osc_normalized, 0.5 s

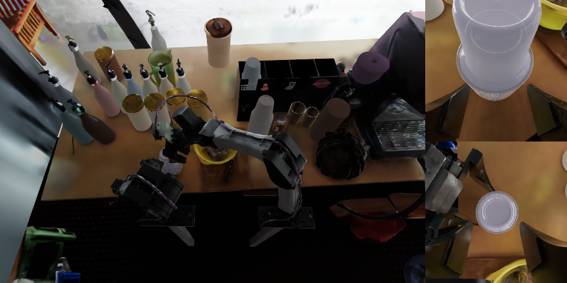R 208 213 155, -4 78 -63, 100 4 -1, 72. L 174 248 44, 84 -45 -31, -46 -89 3, 87. Camera -194 37 986, 48 2 -88, 2 -100 -2

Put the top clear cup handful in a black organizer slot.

[-0.002, 0.079, -0.059, -0.001, -0.003, 0.065, -0.63, 0.009, -0.010, -0.012, -0.007, -0.021, 0.005, -1.00]
